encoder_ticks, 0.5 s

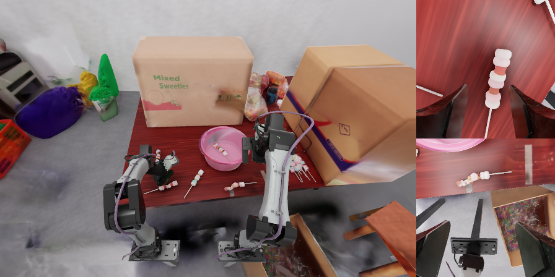R joints -12 87 110 -86 -6 -10, 282 -235 303, 47 1 -88, 0 -100 -2, 87. L joints 11 94 61 -45 32 66, 317 185 67, 27 -49 -83, -86 -52 3, 54. Camera -104 -23 889, 65 -1 -76, 1 -100 2
1914,3032,3297,1067,1978,1937,87,2170,3118,2744,1532,2416,2794,54

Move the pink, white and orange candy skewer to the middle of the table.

1914,3032,3297,1067,1978,1937,87,2210,3140,2691,1532,2461,2958,54
